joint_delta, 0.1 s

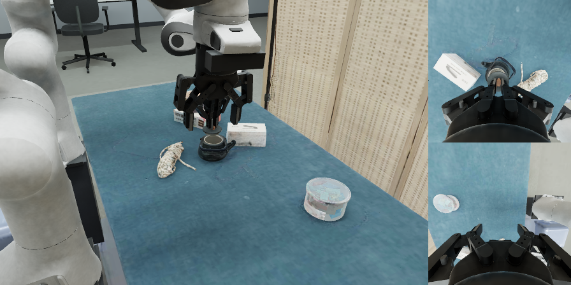R joints 1 -40 -1 -154 1 111 44, 320 -245 288, -6 3 -100, -100 -2 6, 85. L joints -6 6 -16 -140 3 145 3, 447 68 117, 0 0 -100, -95 -31 0, 10. Camera 105 -772 580, 33 80 -51, 93 -38 1

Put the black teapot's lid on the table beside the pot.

L501501500504498497504490
